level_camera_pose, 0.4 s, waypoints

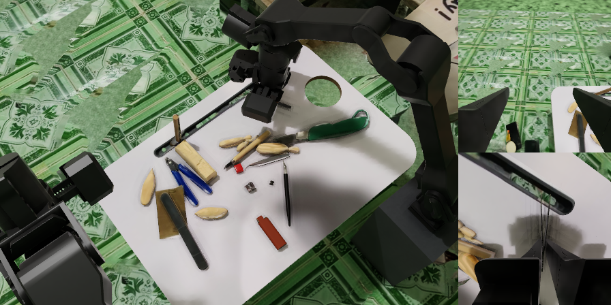R 88 893 549, 2 100 -1, 38 0 93, 3. L -270 636 236, -46 68 57, 78 0 62, 86. Camera 911, 0 90 43, 100 0 0
R522723387502600499538500593003 L433659309454568557578500562086

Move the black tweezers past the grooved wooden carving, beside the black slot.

R522724387502600499538500593020 L432659309454568557578500562086
